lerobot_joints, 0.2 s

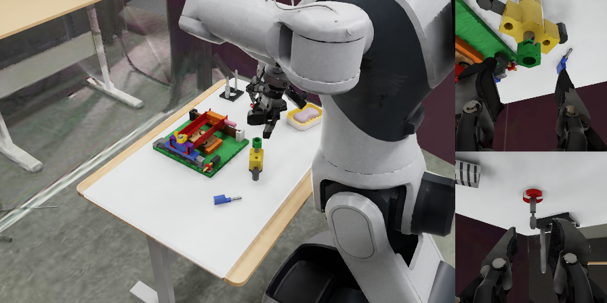R joints -2 -50 -42 -92 -96 -42 38, 434 -300 57, 42 -27 -86, 55 84 0, 32. L joints -7 -100 32 -93 12 -13 -72, 252 -24 149, 12 23 -97, -87 50 1, 54. Camera -219 846 883, 43 -64 -64, -83 -56 0
{"right_j1.pos": -1.9, "right_j2.pos": -50.3, "right_j3.pos": -42.5, "right_j4.pos": -92.3, "right_j5.pos": -95.9, "right_j6.pos": -42.0, "right_j7.pos": 38.2, "right_grip.pos": 27, "left_j1.pos": -7.2, "left_j2.pos": -100.4, "left_j3.pos": 31.7, "left_j4.pos": -93.4, "left_j5.pos": 12.4, "left_j6.pos": -12.5, "left_j7.pos": -71.6, "left_grip.pos": 45}

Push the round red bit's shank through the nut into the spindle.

{"right_j1.pos": -1.8, "right_j2.pos": -52.1, "right_j3.pos": -44.5, "right_j4.pos": -89.4, "right_j5.pos": -95.8, "right_j6.pos": -39.7, "right_j7.pos": 36.1, "right_grip.pos": 26, "left_j1.pos": -7.2, "left_j2.pos": -100.4, "left_j3.pos": 31.7, "left_j4.pos": -93.4, "left_j5.pos": 12.4, "left_j6.pos": -12.5, "left_j7.pos": -71.6, "left_grip.pos": 46}
